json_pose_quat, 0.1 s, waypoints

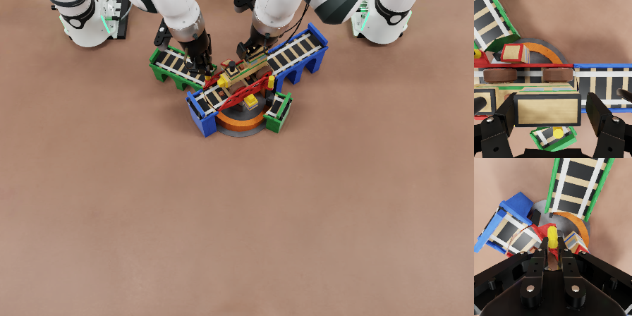R 277 -77 184, 2 18 -98, -97 24 2, 16. L 253 66 237, -22 -12 -97, -54 84 2, 74. Camera 859 22 1059, -33 -1 -94, 0 100 -1
{"right": {"position": [0.277, -0.077, 0.184], "rotation": [0.064, -0.614, 0.784, 0.063], "gripper": 0.016}, "left": {"position": [0.253, 0.066, 0.237], "rotation": [0.126, 0.283, -0.950, 0.028], "gripper": 0.074}}

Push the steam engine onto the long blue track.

{"right": {"position": [0.277, -0.076, 0.183], "gripper": 0.000}, "left": {"position": [0.229, 0.109, 0.237], "rotation": [0.116, 0.280, -0.952, 0.033]}}
